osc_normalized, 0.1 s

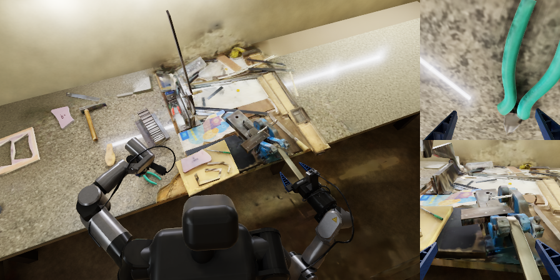R 345 -415 203, 89 37 -26, 38 -92 2, 101. L 485 282 42, 21 12 -97, -89 43 -13, 75. Camera -106 -23 1255, 52 -3 -86, -7 -100 -1

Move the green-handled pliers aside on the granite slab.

[0.000, 0.000, 0.000, 0.000, 0.000, 0.000, -1.00, -0.038, 0.018, -0.005, 0.048, 0.037, -0.079, -0.50]
